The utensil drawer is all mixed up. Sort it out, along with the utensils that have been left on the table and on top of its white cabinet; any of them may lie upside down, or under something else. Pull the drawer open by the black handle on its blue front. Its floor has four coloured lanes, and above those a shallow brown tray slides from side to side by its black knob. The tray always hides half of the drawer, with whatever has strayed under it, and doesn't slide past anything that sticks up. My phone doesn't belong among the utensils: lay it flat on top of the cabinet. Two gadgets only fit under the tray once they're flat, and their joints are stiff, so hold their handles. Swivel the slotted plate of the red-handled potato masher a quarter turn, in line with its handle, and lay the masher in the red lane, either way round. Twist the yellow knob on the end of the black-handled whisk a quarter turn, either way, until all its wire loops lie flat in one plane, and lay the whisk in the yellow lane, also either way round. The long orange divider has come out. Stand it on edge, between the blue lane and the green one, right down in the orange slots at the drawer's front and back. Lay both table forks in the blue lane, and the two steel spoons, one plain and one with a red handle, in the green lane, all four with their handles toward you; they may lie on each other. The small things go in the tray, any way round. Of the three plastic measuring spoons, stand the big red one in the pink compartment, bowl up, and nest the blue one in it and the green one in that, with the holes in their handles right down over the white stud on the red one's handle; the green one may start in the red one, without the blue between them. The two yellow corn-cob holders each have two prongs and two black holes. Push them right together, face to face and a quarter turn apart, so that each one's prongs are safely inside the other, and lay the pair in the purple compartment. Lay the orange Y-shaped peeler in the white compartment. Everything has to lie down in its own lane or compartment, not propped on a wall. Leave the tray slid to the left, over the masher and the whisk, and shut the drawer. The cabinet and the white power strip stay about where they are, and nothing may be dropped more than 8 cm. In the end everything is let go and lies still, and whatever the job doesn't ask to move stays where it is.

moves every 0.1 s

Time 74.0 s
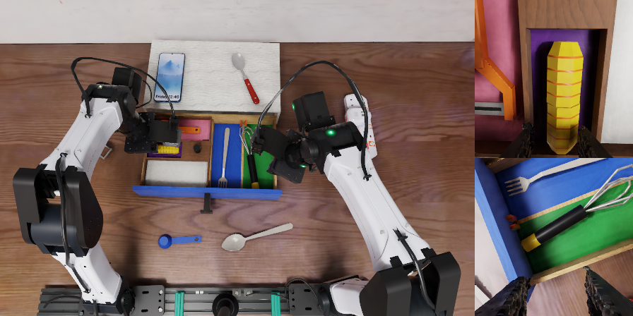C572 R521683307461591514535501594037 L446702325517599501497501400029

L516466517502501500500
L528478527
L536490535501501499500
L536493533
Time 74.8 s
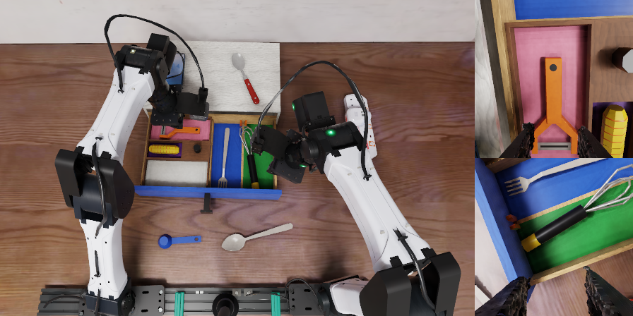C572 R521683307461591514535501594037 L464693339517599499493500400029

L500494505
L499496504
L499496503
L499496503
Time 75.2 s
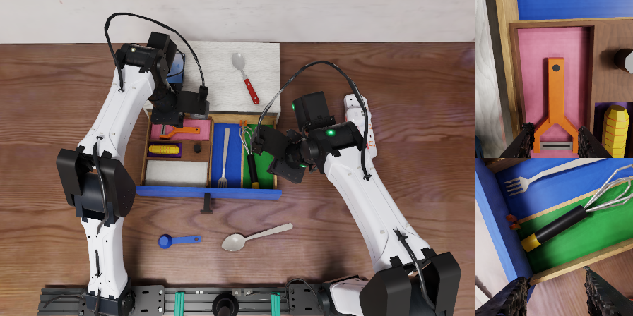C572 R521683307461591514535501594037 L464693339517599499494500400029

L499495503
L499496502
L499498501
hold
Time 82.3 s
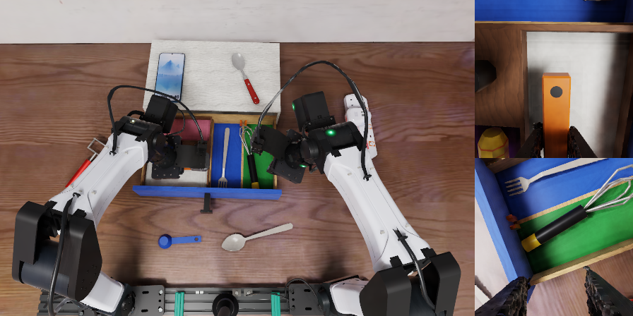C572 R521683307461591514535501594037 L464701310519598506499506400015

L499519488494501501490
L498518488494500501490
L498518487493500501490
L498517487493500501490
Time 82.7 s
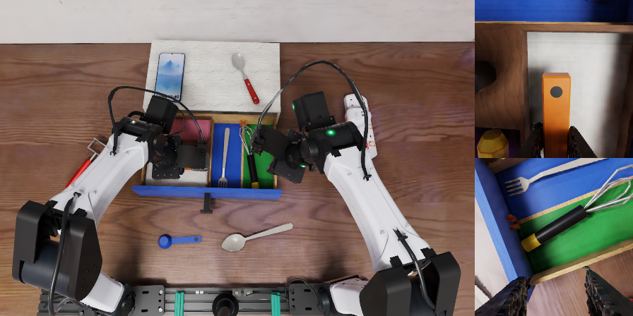C572 R521683307461591514535501594037 L464702311519598506499506400015

L498517487493500501490
L498514489494500501490
L499508493497500500490
L500503497
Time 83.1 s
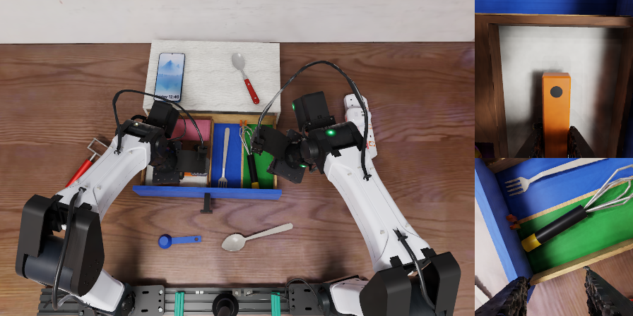C572 R521683307461591514535501594037 L464706308518598501499501400015

hold
hold
hold
R520494515502507500500 L500497501501500500516
R540487531503514500500 L500495502501500500516
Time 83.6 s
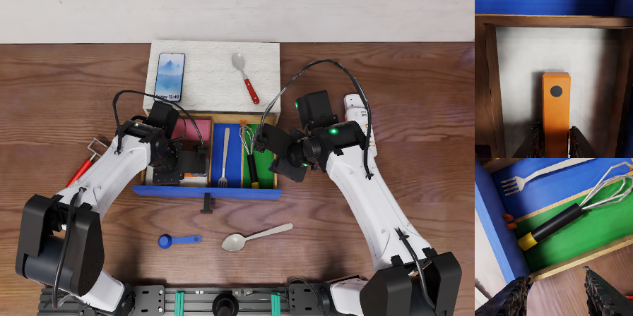C572 R522682308461591515536501593037 L464706307519598500499500400017

R556482541503520500500 L501489505504500499512
R560480540501521500500 L502483509506500499500
R554482530499518500500 L505475511506498499500
R547483524499516500500 L507467513506496498500
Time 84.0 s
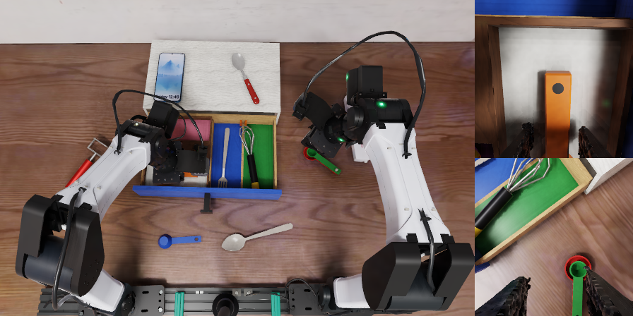C572 R544675323466591526560499580037 L464705308519598500500501400029

R530488515499511500500 L514461508503487499500
R519491509499507500500 L520459500499478501500
R508496503498504500500 L533466501499464502500
R504499501 L540472508501452502500
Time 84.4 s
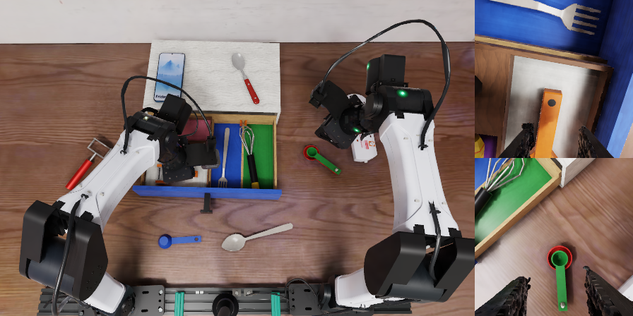C572 R550672326468590528565500576037 L472697306517598499520496402029

L548480514503441502500
L551487519504434501500
L555495523503429500500
L554498525503426499500
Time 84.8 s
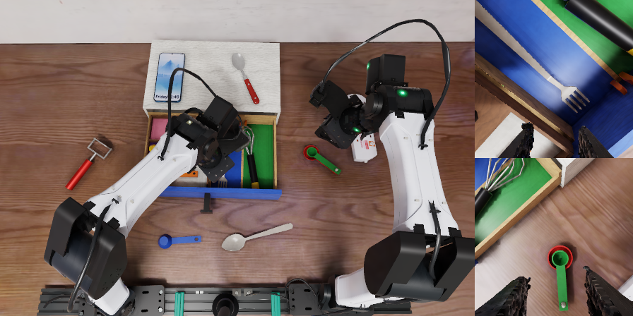C572 R550672326468591528565500576037 L492695310514599509570497429029

L554496526503426498500
L553494524504428497500
L541493517503436499500
L530492511503444500500
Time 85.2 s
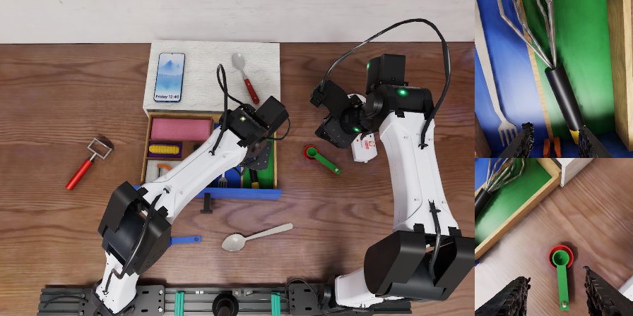C572 R550672326468591527566501575037 L508696314507599514597496478029

L515490508503459502500
L506489508504471502500
L501491508505483502500
L500493508505490502500
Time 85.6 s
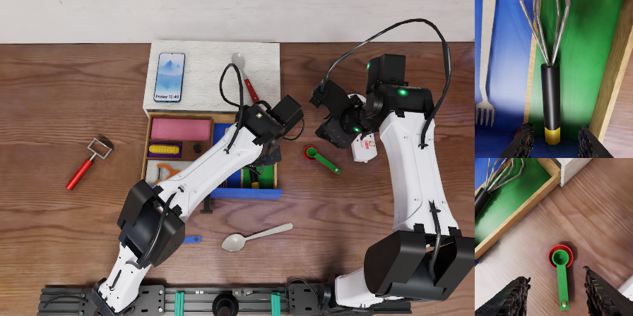C572 R551672326468591527566501575037 L512694314501599513599498513029

L499495506504495502500
L499496506504498503500
L499496505504499503500
L500496505504499503500
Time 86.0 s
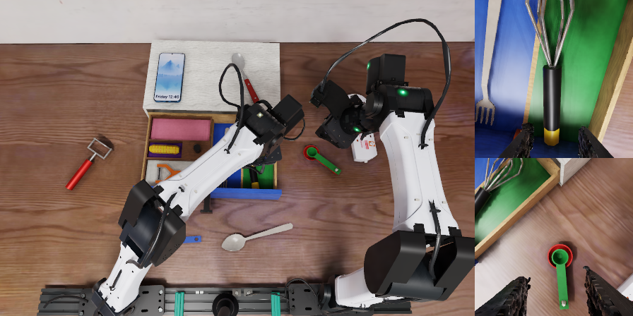C572 R551672326469591527566500575037 L512694315499599514599499516029

L500496504503500502500
L500498503
L499499502
hold
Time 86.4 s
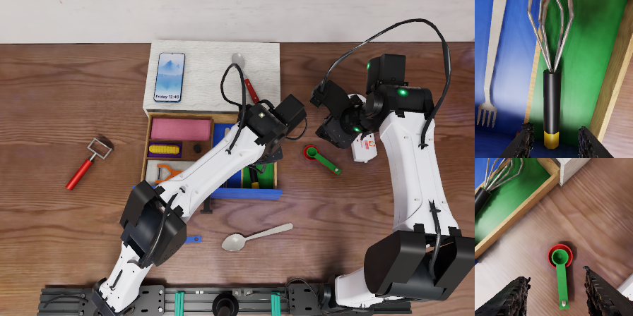C572 R551672326469591527566500575037 L512693316498599517599499516029

hold
hold
hold
L499519497493500500512
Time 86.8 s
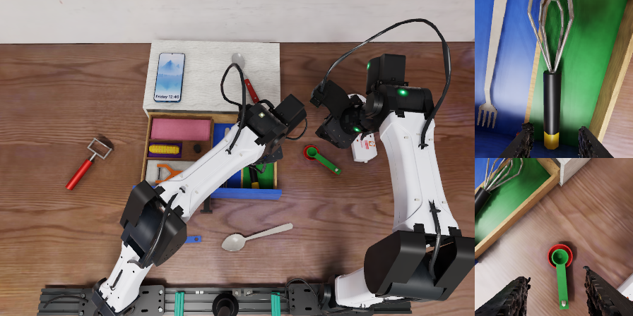C572 R551672326469591527566500575037 L512693316498599517599500516032

L497538494486500499512
L495549491483500499506
L493549490483500499500
L494539495488500498500
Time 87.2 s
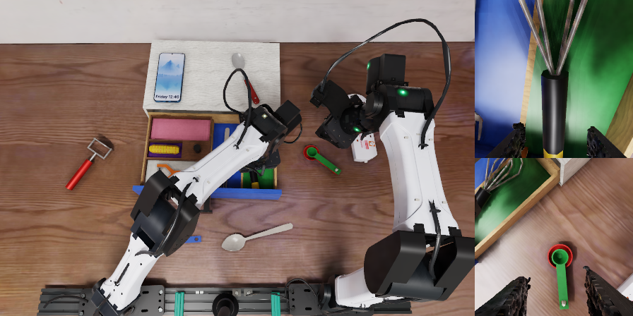C572 R551672326469591527566500575037 L512706314496600504599503516041

L497532498493501497500
L499523499496501497500
L498517498497501497500
L496512498497500498500
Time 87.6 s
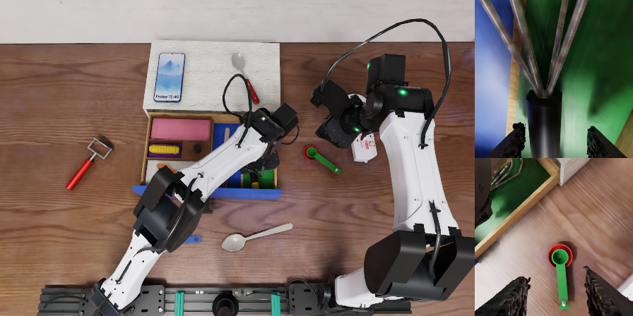C572 R551672326469591527566500575037 L513712314499600503599500515041

L495509497496500499500
L495506498496500499500
L495506498497500499500
L495505498497500499500
L494505498497500499500
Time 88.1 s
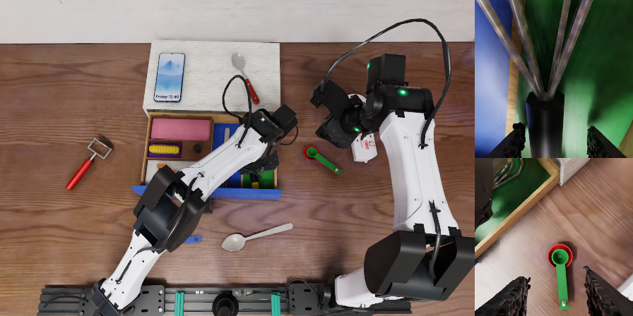C572 R551672326469591527566500575037 L513713314499600502599500516041

L495504499
L497502499
hold
hold
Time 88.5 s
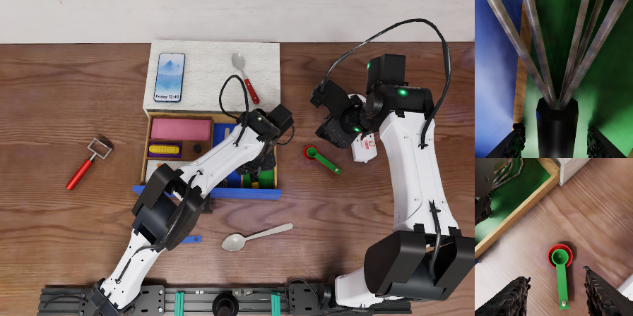C572 R551672326469591527566500575037 L511715314500600499599500516041

hold
L501498501
L501498501
L501498501
L501498501
L501498501
L501498501
L501498501
L501498501
L501498500
L501498500
L501498500
L501498500
L501498500
L501498500
L501498500500500500460
L501498500501500500460
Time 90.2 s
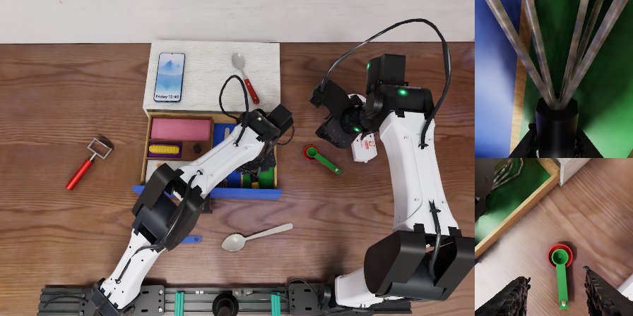C572 R551672326469591527566500575037 L511715314500600499599500515020

L502495502501500499480
L502492502502500499480
L505487505503500498480
L507482508504500497490
L510467513505500495490
L513455515506500494490
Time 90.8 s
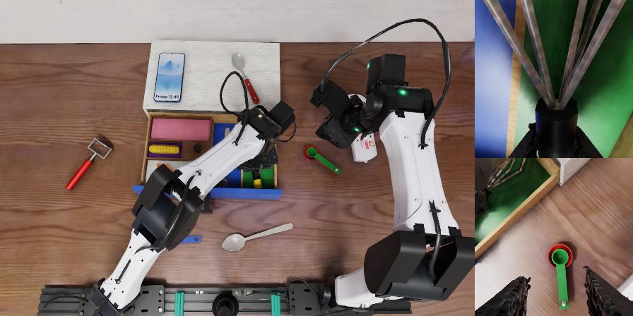C572 R551672326469591527566500575037 L513712315501600501599498515020

L508442509505500495490
L501436502503499497490
R500495499502500500500 L492439497499495496490
R500491499503500499500 L489442497498490492490
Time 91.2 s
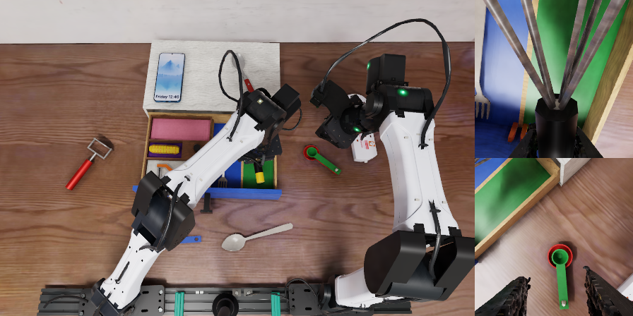C572 R551672326469591527566500575037 L512694315503600500599497517020

R496487497504499501500 L481449500492479486490
R493483494506498502500 L475451503488469482490
R479474488509494506500 L470450504484459477490
R466466481511490511500 L467448500480453475490
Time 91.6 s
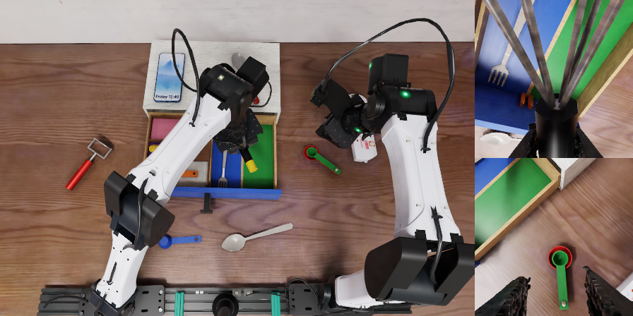C572 R550669325467589531566499575037 L502680317520598492587486547020

R450462471513484516500 L467450494476451474490
R435461465514479520500 L470453492474451474490
R426461460514476523500 L478466493474458477490
R425460458513475525500 L485476496476463479490
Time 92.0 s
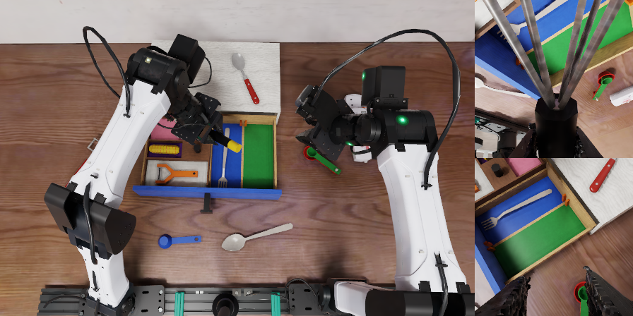C572 R533657317446577536552496586037 L489668318546588489550484585020

R428473462508477524500 L495487498482474484490
R432485467504480522500 L499493498486482489490
R443496479502485517500 L503494497491490493490
R453498488503490513500 L503493496494494495490
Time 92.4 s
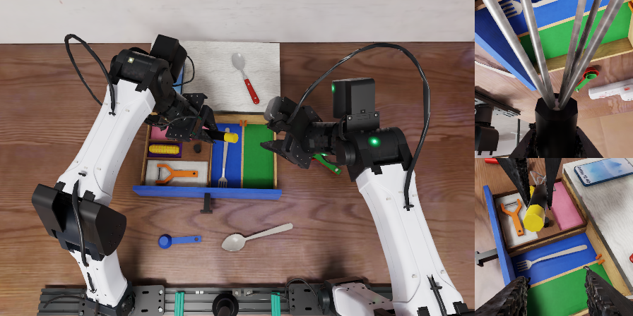C572 R513651313427561531534493594037 L488667318556582488533491594020

R468497493503494509500 L502493497497496496490
R478499493501497506500 L501494497498497497490
R488500492499498504500 L500495497498497497490
R492502490498498503500 L500494497498498497490
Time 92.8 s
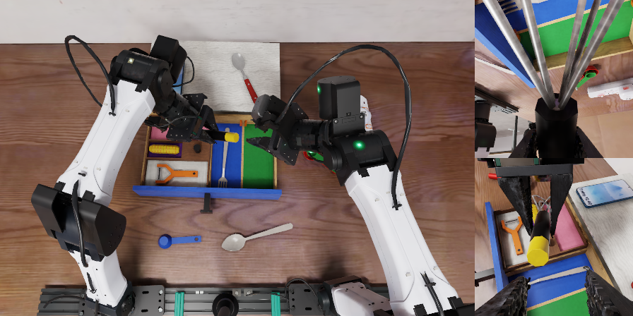C572 R507650314423556532532490594037 L488667318556582488532492595020

R494502489498498502500 L500494498499498497490
R494502489498498502500 L500496499
R494502489498498502500 L500498499
R494502489498498502500
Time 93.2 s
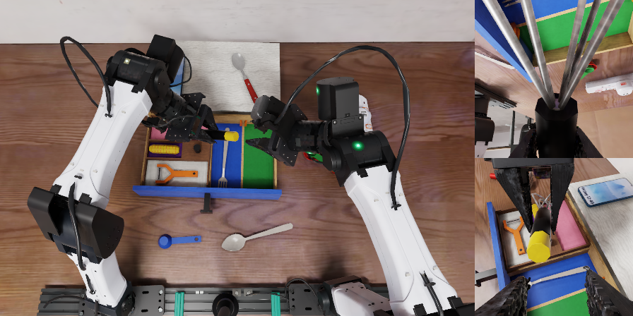C572 R507651313423556531532492594037 L488665317559580488530492595020

R495500491499498502500
R497498494
R498498497
R499499498
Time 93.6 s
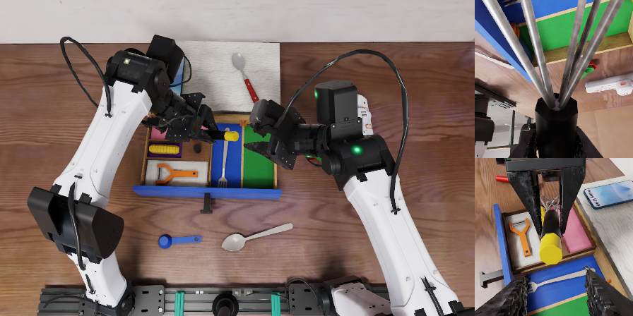C572 R506651311422555530531493595037 L488666317559580488530492595020

hold
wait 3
R494506499499498499500
R487510497499497499500
R483514500499497499500
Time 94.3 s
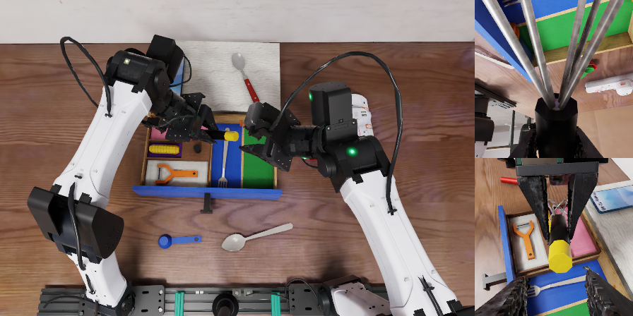C572 R503651310420554528528492596037 L488666317559580488530492595020

R483517505
R486517510499501498500
R489519513498503497500
R495518513498504496500
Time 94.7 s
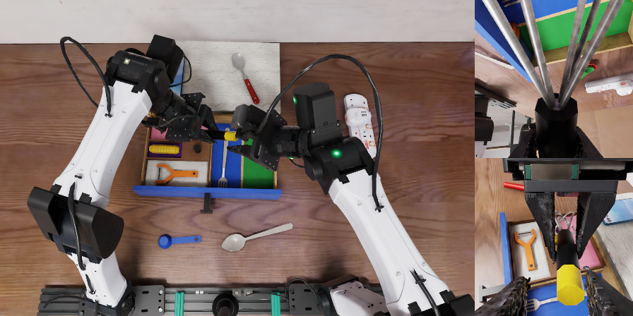C572 R497652311419552527525490596037 L488666317559580488530492595020

R498516512497505497500
R501514510497504497500
R502514508497504497500
R502513507497503497500
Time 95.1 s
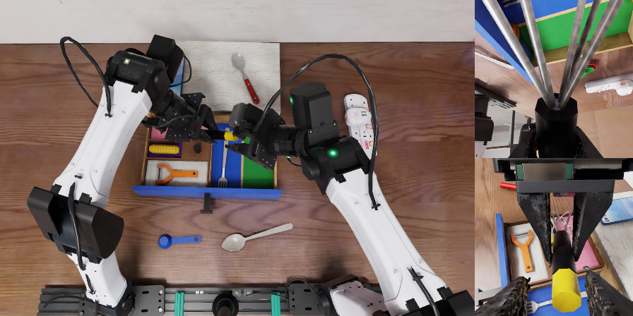C572 R496653312419552528527490596037 L488666317559580488530492595020

R502513507497503497500
R502512507498502497500
R502510506498502497500
R501506504
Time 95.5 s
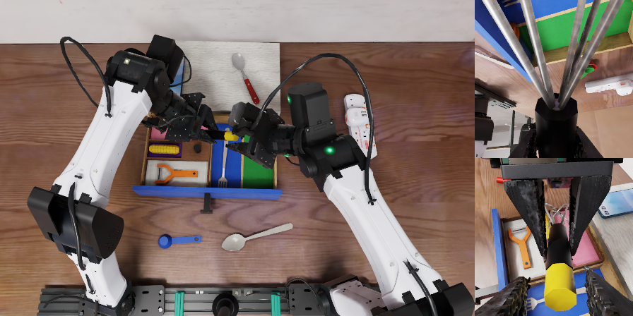C572 R497656313421554528528491595037 L488666317559580488530492595020

R501501502
hold
hold
R499498500
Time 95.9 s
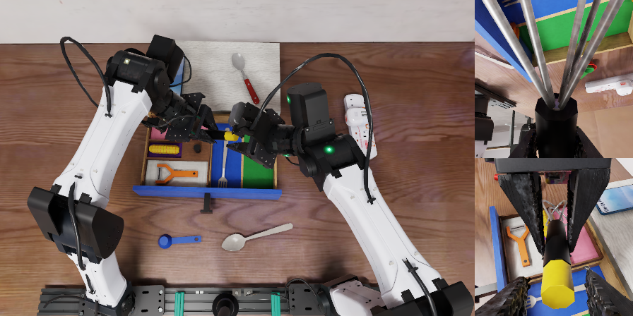C572 R497656314422555529529491595037 L488666317559580488530492595020

R499498501
R499498501
R499497500
R500497500
R500496500
R500496501
R500496501
R500496501
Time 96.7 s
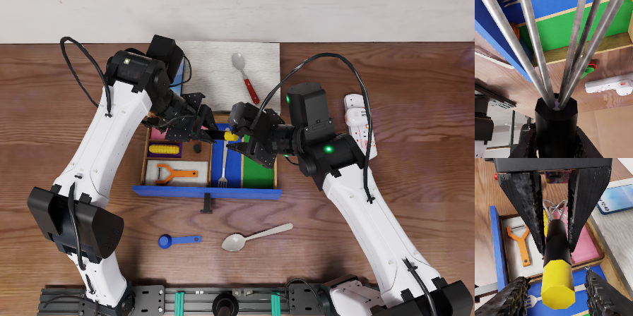C572 R497657314422556528529492595037 L488666317559580488530492595020

R500497500
R500498500
hold
hold
R500499500501500500462
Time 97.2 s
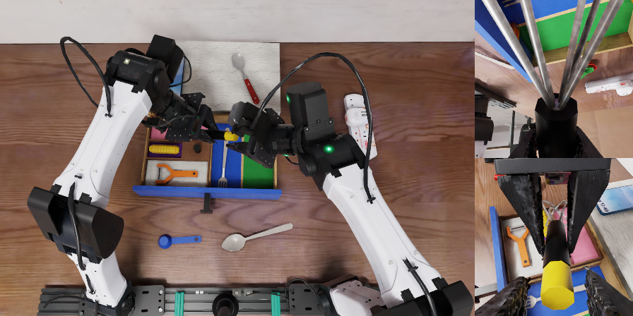C572 R497656314422555529529491595028 L488666317559580488530492595020

R500499500501500500462
R500499500500500500481
R500499499500500500481
R500499500501500501481
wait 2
R500499499496503502490
R500499499492506504490
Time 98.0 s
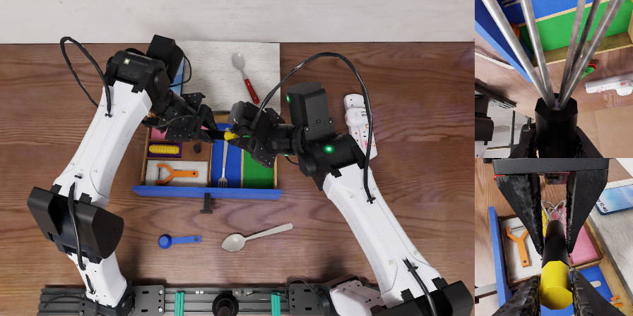C572 R497656314422556529530492595020 L488666317559580488530492595020

R500499499480514508490
R500499499470521512490
R500499499461527515490
R500499499456530517490
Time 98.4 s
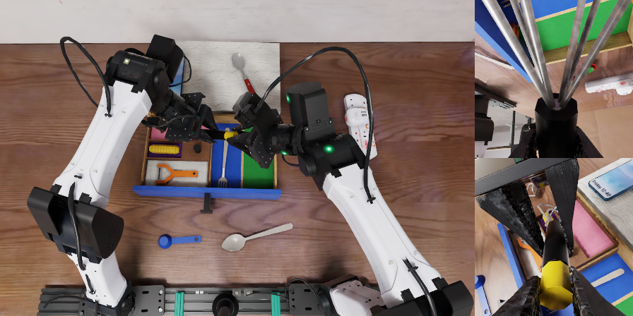C572 R497656314422555529544516589020 L488666318559580488530492595020

R500499499453533518490
R500499499451534519490
R500499499450535519490
R500499499450535519490
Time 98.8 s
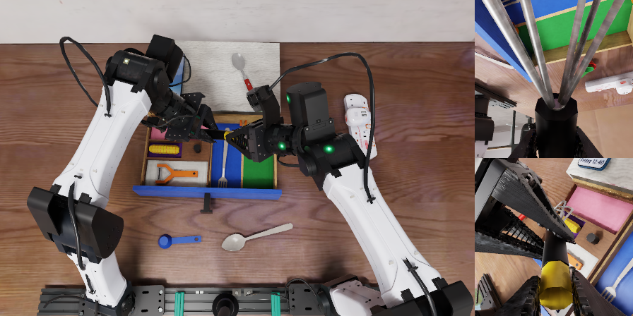C572 R497656314422555529562563548020 L488665318559580488530491595020

R500499499452534518490
R500500499453533517490
R500500499462527514490
R500500499470521511490
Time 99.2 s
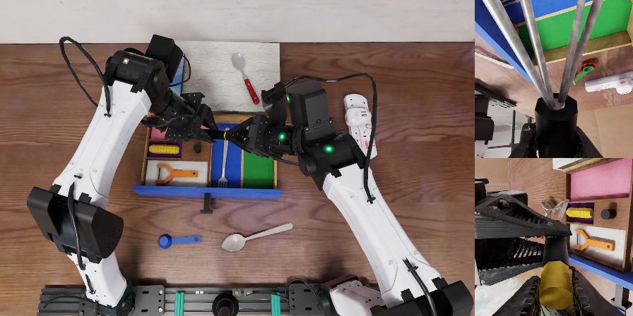C572 R497656314421555528558581503020 L488665318560579488530491595020

R500500499481514506490
R500500499489508503490
R500500499493505502490
R501500499494505502490
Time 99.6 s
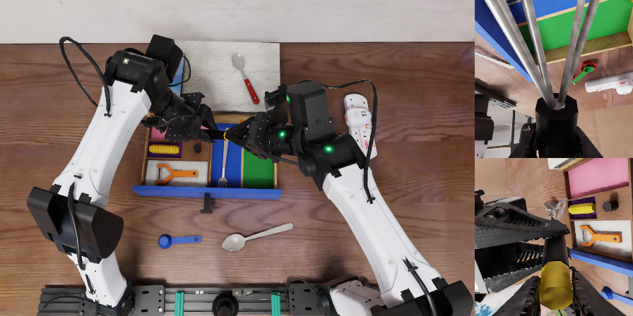C572 R497656314421555528554583488020 L488665318559580488530492595020

R501500499495504501490
R501500499496504501490
R501500499497503501490
R501500499497503501490
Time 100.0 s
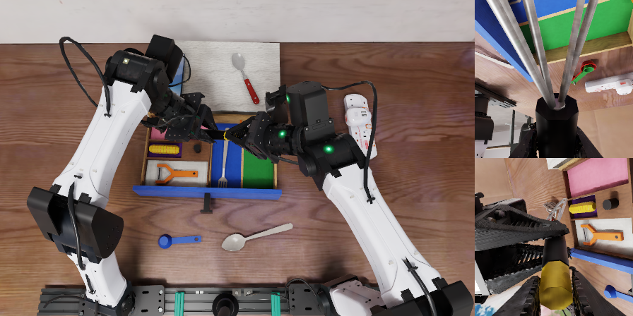C572 R497656314421555528553583485020 L488665317559580488530492595020

hold
hold
hold
hold
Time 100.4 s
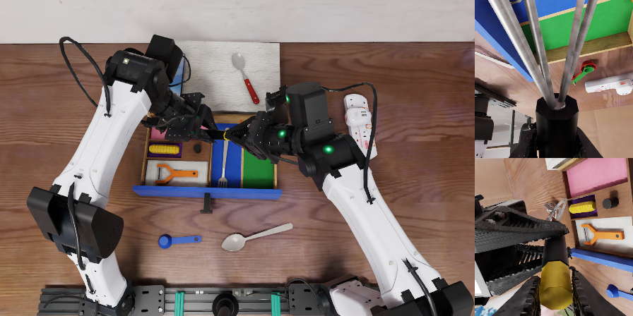C572 R497656314422555529552583483020 L488665317559580488530492595020

R501499499500500500519
R501499499501500500519
R501495498502499500515
R501495499505497499500 L502498499501502498490
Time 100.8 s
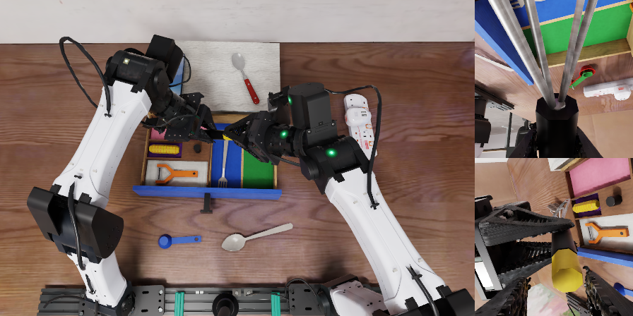C572 R497654313421554530550584480037 L488666318558581489528494596020

R504497502506497499500 L501493498502503497490
R507496505507496499500 L500489497504503497490
R509500504509493494500 L494490496504503497490
R510504503512489489500 L487491495504503497490
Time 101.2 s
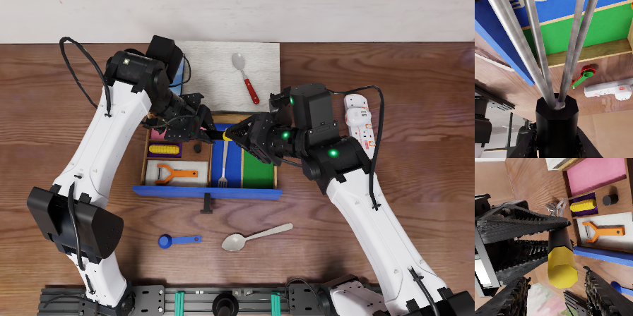C572 R498655312422556529553583481037 L487667317557581488528494596020

R499520506517482479500 L471495490505503497490
R488534513522475471500 L459497485506502497490
R474556521528468462500 L448502477508503497490
R464569525533463457500 L443505472510504498490
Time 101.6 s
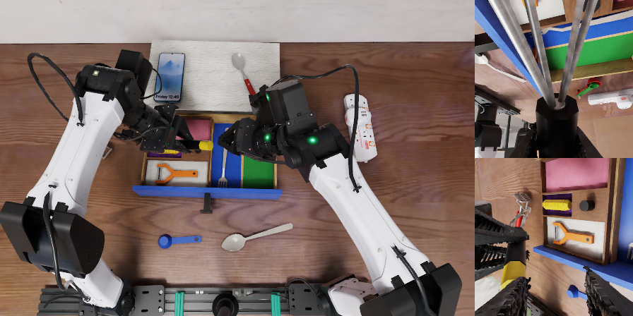C572 R495662312431568523570571501037 L475669313557581489526495597020

R462569529536461455500 L438510466509505498490
R464566533538460455500 L436514464509506499490
R469553534536464460500 L435519462507507500490
R474544532532468465500 L436522461505508501490
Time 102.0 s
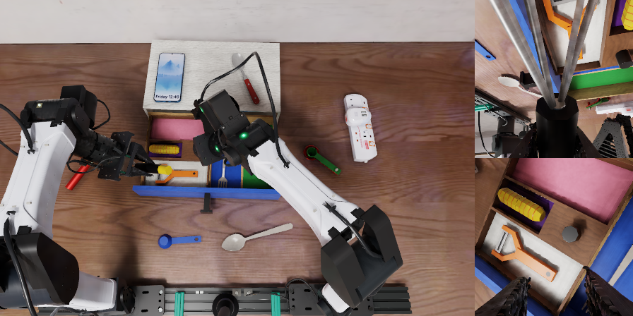C572 R479682317453585525582532547037 L452676301558581493522492597020

R483528528525476474500 L446519461503509500490
R489518524519483481500 L455515463502510499490
R496511518513488488500 L472507472503510499490
R498509513508491491500 L482502480504509499490
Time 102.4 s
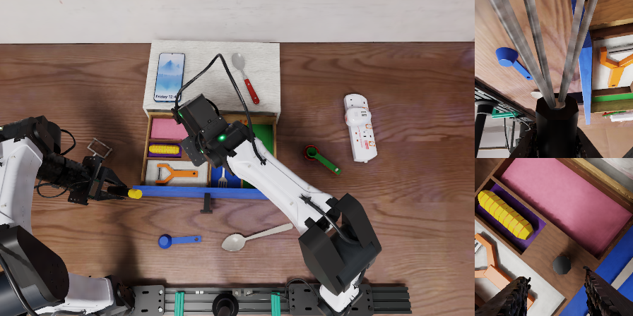C572 R475687323463586535576506564037 L435682289559580488525496597020

R498510509505493493500 L493499489504507499490
R498511507503494494500 L497497493504505499490
R497511506502494495500 L500496495503504499490
R496511505502494495500 L500496496503503499490
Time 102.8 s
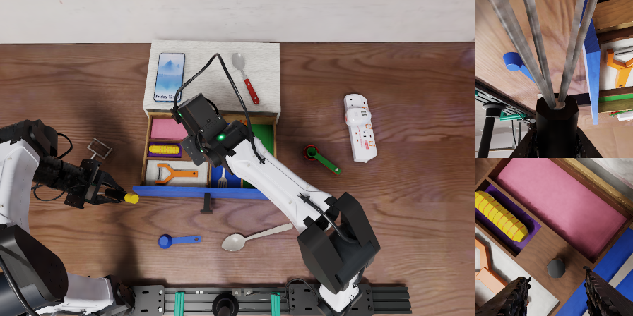C572 R475688324465586536575503566037 L434683288558580488528494596020

R497510504502494496500 L500496496502502499490
R498505502501496497500 L500496496502502499490
R499501502501497498500 L500496497
L500498499
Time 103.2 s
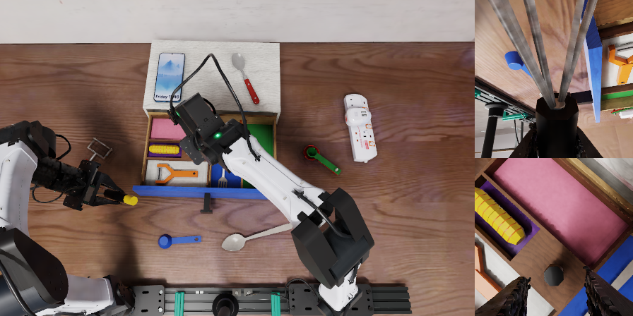C572 R474690325466587537573500569037 L434682287559580488530493595020

hold
R501502498
R501502499
hold
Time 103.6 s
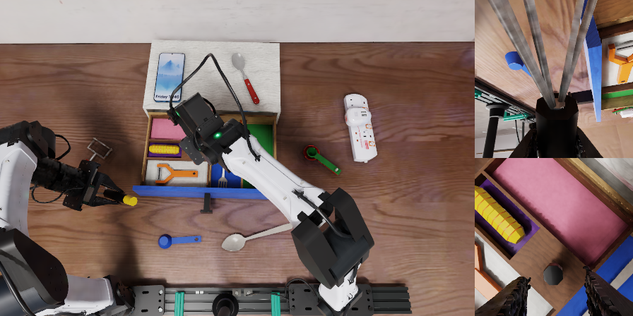C572 R474690325466587536572499569037 L434682287559580488530492595020

hold
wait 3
R502512497498501499500
R504524493497501498500
R503533494497500498500
